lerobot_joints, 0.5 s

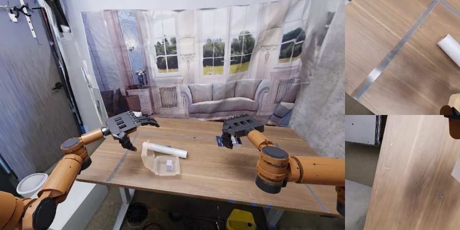R joints 149 -59 18 95 -18 -82 -102, 718 -311 196, 0 -1 -100, -82 57 -1, 57, tips -86 -67 154, -125 -147 142, -98 -161 139, -37 -90 42, -19 -109 35. L joints -114 -88 -123 69 -92 -62 -75, 753 186 177, 14 -19 -97, 93 -32 20, 149, tips -96 48 166, -180 205 118, -156 228 114, -37 90 42, -18 109 35. Torso joints 584. Base. Camera 87 -1 695, 88 0 -47, 0 -100 1
{"right_j1.pos": 148.7, "right_j2.pos": -58.8, "right_j3.pos": 18.2, "right_j4.pos": 95.2, "right_j5.pos": -18.2, "right_j6.pos": -82.1, "right_j7.pos": -101.6, "right_grip.pos": 38, "right_thumb_x.pos": -85.8, "right_thumb_y.pos": -66.6, "right_thumb_z.pos": 153.7, "right_index_x.pos": -125.0, "right_index_y.pos": -146.6, "right_index_z.pos": 142.2, "right_middle_x.pos": -97.6, "right_middle_y.pos": -161.4, "right_middle_z.pos": 138.7, "right_ring_x.pos": -37.4, "right_ring_y.pos": -90.4, "right_ring_z.pos": 42.2, "right_little_x.pos": -19.0, "right_little_y.pos": -109.1, "right_little_z.pos": 35.0, "left_j1.pos": -114.3, "left_j2.pos": -87.8, "left_j3.pos": -123.1, "left_j4.pos": 69.1, "left_j5.pos": -91.8, "left_j6.pos": -62.3, "left_j7.pos": -74.6, "left_grip.pos": 99, "left_thumb_x.pos": -95.7, "left_thumb_y.pos": 47.7, "left_thumb_z.pos": 166.2, "left_index_x.pos": -180.0, "left_index_y.pos": 204.8, "left_index_z.pos": 117.8, "left_middle_x.pos": -156.0, "left_middle_y.pos": 228.4, "left_middle_z.pos": 114.1, "left_ring_x.pos": -37.0, "left_ring_y.pos": 90.5, "left_ring_z.pos": 41.8, "left_little_x.pos": -18.3, "left_little_y.pos": 108.9, "left_little_z.pos": 34.5, "t1.pos": 584.4, "forward.pos": 0.0, "left.pos": 0.0, "turn_left.pos": 0.0}

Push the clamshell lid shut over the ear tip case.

{"right_j1.pos": 148.1, "right_j2.pos": -59.3, "right_j3.pos": 19.1, "right_j4.pos": 94.9, "right_j5.pos": -18.5, "right_j6.pos": -82.0, "right_j7.pos": -102.0, "right_grip.pos": 36, "right_thumb_x.pos": -85.8, "right_thumb_y.pos": -66.5, "right_thumb_z.pos": 153.8, "right_index_x.pos": -124.8, "right_index_y.pos": -146.4, "right_index_z.pos": 142.4, "right_middle_x.pos": -97.8, "right_middle_y.pos": -161.5, "right_middle_z.pos": 138.5, "right_ring_x.pos": -37.4, "right_ring_y.pos": -90.5, "right_ring_z.pos": 42.5, "right_little_x.pos": -19.0, "right_little_y.pos": -109.2, "right_little_z.pos": 35.4, "left_j1.pos": -110.4, "left_j2.pos": -94.1, "left_j3.pos": -121.7, "left_j4.pos": 76.1, "left_j5.pos": -87.5, "left_j6.pos": -56.2, "left_j7.pos": -75.7, "left_grip.pos": 98, "left_thumb_x.pos": -95.9, "left_thumb_y.pos": 48.3, "left_thumb_z.pos": 166.0, "left_index_x.pos": -180.3, "left_index_y.pos": 205.0, "left_index_z.pos": 117.4, "left_middle_x.pos": -156.6, "left_middle_y.pos": 228.9, "left_middle_z.pos": 113.4, "left_ring_x.pos": -37.2, "left_ring_y.pos": 90.8, "left_ring_z.pos": 41.9, "left_little_x.pos": -18.5, "left_little_y.pos": 109.2, "left_little_z.pos": 34.5, "t1.pos": 584.4, "forward.pos": 0.0, "left.pos": 0.0, "turn_left.pos": 0.2}
